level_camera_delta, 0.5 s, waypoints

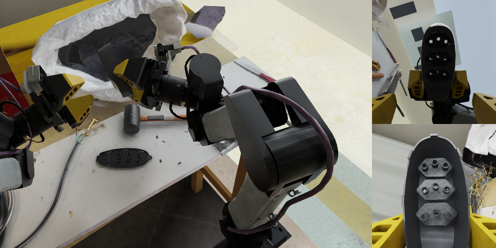R -134 471 505, -97 -10 24, -2 95 31, 52. L -211 484 479, 81 -16 57, 2 -96 -29, 72. Camera 701, 0 78 63, 100 0 0

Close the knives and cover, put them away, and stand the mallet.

R500500500500500500459 L499496504502499500499
